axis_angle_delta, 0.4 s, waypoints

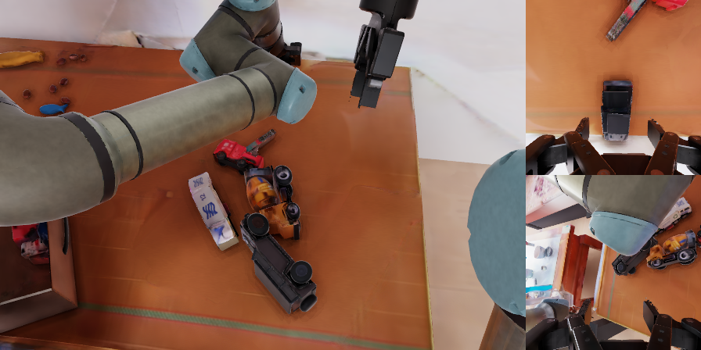R 440 -118 348, -61 21 -77, 79 6 -61, 65. L 716 33 138, 38 -5 -92, 11 99 -1, 74. Camera -7 -16 856, 52 7 -85, 4 -100 -5

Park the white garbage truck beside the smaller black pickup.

right position: 0.0 0.0 0.0
left position: -14.5 1.5 0.0; rotation: -0.29 0.32 0.90 14.8; gripper: 7.4
